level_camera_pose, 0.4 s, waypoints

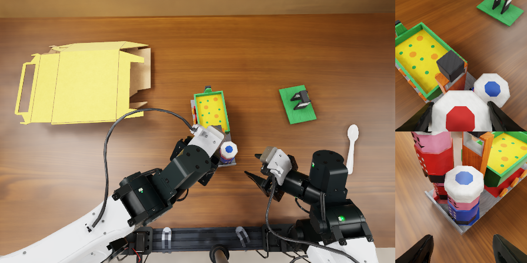R 149 667 123, -69 54 48, 57 0 82, 52. L 30 618 162, 48 62 62, 80 -1 -60, 44. Camera 791, 0 95 31, 100 0 0
R537667281431554548557500582052 L508654291548562562580499440044

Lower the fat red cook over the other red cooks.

R537667281431554548557500582051 L508657290548562562580499439033
